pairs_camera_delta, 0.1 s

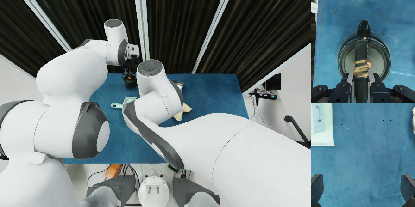R -18 30 688, -1 40 92, 100 6 -2, 85. L -170 -185 852, -1 41 91, 14 90 -41, 12. Camera 845, 1 -39 -92

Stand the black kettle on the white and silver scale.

R: position x=+0 y=+0 z=+0 rotation rx=+0.0 ry=+0.0 rz=+0.1 | L: position x=+0 y=-6 z=-20 rotation rx=+0.8 ry=+0.1 rz=+0.1 grip=-12
